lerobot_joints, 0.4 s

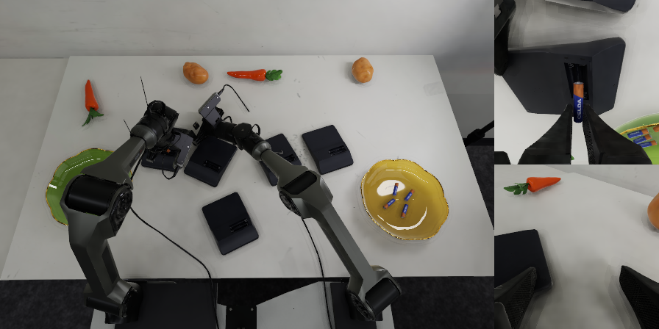R joints 35 159 -130 86 20 -94, 534 166 22, 49 76 -42, 83 -55 -2, 93. L joints -15 118 -87 20 62 83, 421 255 61, 15 29 -95, -95 31 -5, 9. Camera 5 -5 857, 41 -1 -91, -1 -100 0
{"right_j1.pos": 34.7, "right_j2.pos": 159.5, "right_j3.pos": -130.4, "right_j4.pos": 85.8, "right_j5.pos": 20.0, "right_j6.pos": -93.8, "right_grip.pos": 93, "left_j1.pos": -14.8, "left_j2.pos": 118.0, "left_j3.pos": -86.9, "left_j4.pos": 19.8, "left_j5.pos": 61.7, "left_j6.pos": 83.3, "left_grip.pos": 9}

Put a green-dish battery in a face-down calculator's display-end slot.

{"right_j1.pos": 34.7, "right_j2.pos": 159.5, "right_j3.pos": -130.4, "right_j4.pos": 85.7, "right_j5.pos": 20.0, "right_j6.pos": -93.7, "right_grip.pos": 94, "left_j1.pos": -16.0, "left_j2.pos": 118.5, "left_j3.pos": -83.5, "left_j4.pos": 21.1, "left_j5.pos": 58.4, "left_j6.pos": 80.8, "left_grip.pos": 0}
